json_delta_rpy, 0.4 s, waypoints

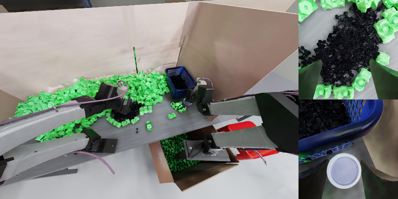R 347 -299 61, 88 -10 -45, -12 -99 -1, 56. L 224 188 87, 60 -28 -75, -42 -91 0, 87. Camera -75 -1 569, 61 3 -79, 3 -100 -2

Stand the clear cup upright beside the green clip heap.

{"right": {"position": {"x": -3.5, "y": -1.1, "z": -2.9}, "rotation": {"roll": -0.1, "pitch": 0.5, "yaw": 0.0}, "grip": 0.62}, "left": {"position": {"x": 0.0, "y": -0.1, "z": 0.0}, "rotation": {"roll": 0.0, "pitch": 0.0, "yaw": -0.1}}}
